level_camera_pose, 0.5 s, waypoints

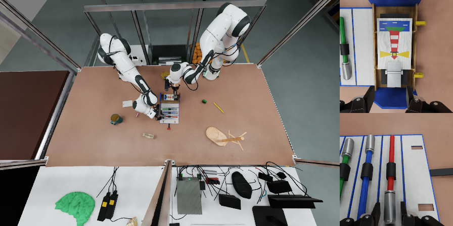R -98 1022 327, 60 80 -2, -4 0 -100, 34. L 33 903 535, 1 100 0, 4 0 100, 50. Camera 1039, -2 94 33, 100 2 0
R476755332560580498496500400034 L508726384501600500504500600050

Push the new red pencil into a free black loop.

R475755332560580498497500400034 L508726384500600500504500600050
